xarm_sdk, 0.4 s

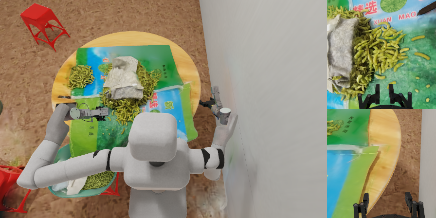R 460 -332 127, 77 20 -61, 25 -97 0, 70. L 347 336 159, 41 -44 -80, -91 -12 -40, 18. Camera -159 -13 1212, 45 -2 -89, -1 -100 2
right.set_servo_cartesian([460.5, -332.4, 127.0, -179.8, -52.6, 14.6])
right.set_gripper_position(850)
left.set_servo_cartesian([347.4, 335.6, 159.0, -153.6, -26.7, -95.3])
left.set_gripper_position(216)

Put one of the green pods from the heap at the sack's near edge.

left.set_servo_cartesian([352.2, 286.6, 86.1, -163.1, -8.4, -131.7])
left.set_gripper_position(207)
